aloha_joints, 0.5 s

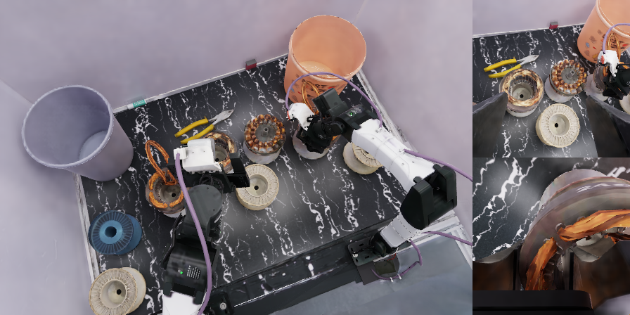R joints 12 104 84 -52 -14 -30, 373 -206 112, 26 28 -92, 70 -71 -2, 35. L joints -33 76 97 -38 -10 -16, 329 113 417, 89 -37 -27, -32 -92 22, 88. Camera 122 145 1045, 29 -11 -95, -33 -94 0
[-0.582, 1.333, 1.696, -0.671, -0.180, -0.284, 1.00, 0.205, 1.810, 1.461, -0.899, -0.238, -0.522, 0.40]

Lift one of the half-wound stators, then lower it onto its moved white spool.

[-0.582, 1.333, 1.696, -0.671, -0.180, -0.284, 1.00, 0.203, 1.808, 1.596, -1.037, -0.243, -0.524, 0.00]
